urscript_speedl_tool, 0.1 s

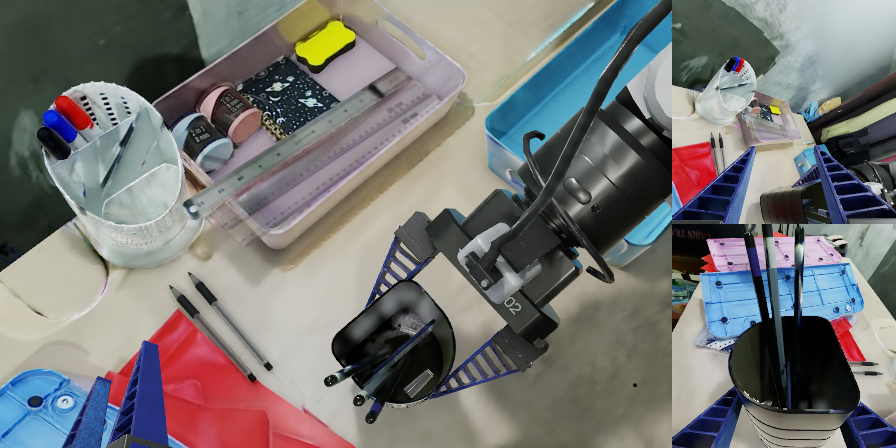R 53 585 191, -69 51 -51, -65 -13 75, 78. L -133 461 136, 2 18 98, 63 -76 13, 61. Camera 724, 0 89 46, 100 0 0

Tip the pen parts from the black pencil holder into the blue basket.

speedl(in_tool([0.034, 0.067, -0.022, -0.32, -0.37, 0.40]), a=5) # right
rq_move(163) # right
speedl(in_tool([0.000, 0.000, 0.000, 0.00, 0.00, 0.00]), a=5) # left
rq_move(106) # left
